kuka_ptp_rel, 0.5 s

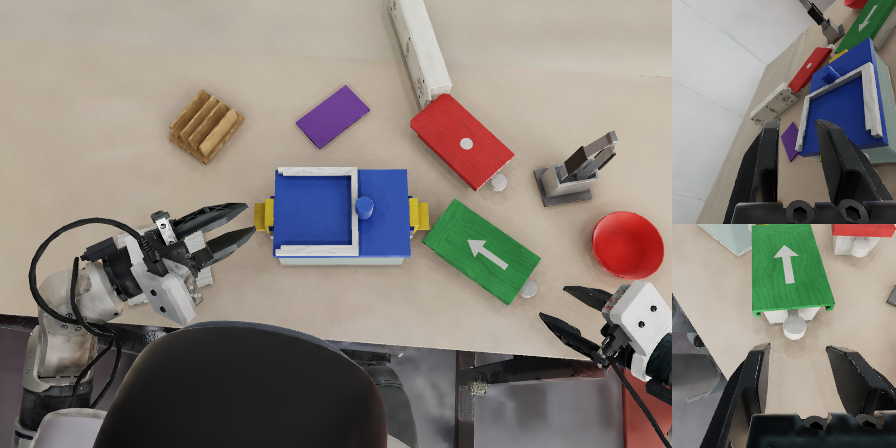R joints 10 -55 -21 12 27 -2 76, 218 -265 51, 44 68 -59, 84 -54 0, 40. L joints 11 27 16 -35 5 -20 -53, 231 98 142, 62 -77 -13, -55 -31 -77, 24. Camera 76 -27 682, 30 5 -95, 17 -99 0

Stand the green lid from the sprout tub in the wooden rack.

R: PTP_REL {A1 1.12, A2 -2.60, A3 2.86, A4 0.61, A5 3.32, A6 -1.82, A7 -2.28}
R: GRIP(39.9)
L: PTP_REL {A1 -4.09, A2 -6.67, A3 -4.59, A4 3.33, A5 19.72, A6 -18.57, A7 8.67}
L: GRIP(23.6)
